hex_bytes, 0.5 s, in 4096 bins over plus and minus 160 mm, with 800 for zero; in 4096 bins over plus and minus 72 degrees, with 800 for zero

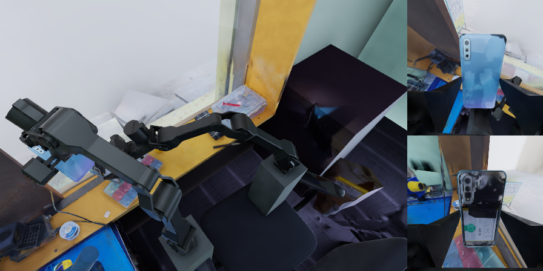R -340 755 394, -86 32 -39, -41 3 91, 71. L -381 571 339, -48 84 26, 48 0 88, 72. Camera 903, 0 82 58, 100 0 0

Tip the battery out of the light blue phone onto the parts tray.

6D57E779680692180A4D2800800800800800800328
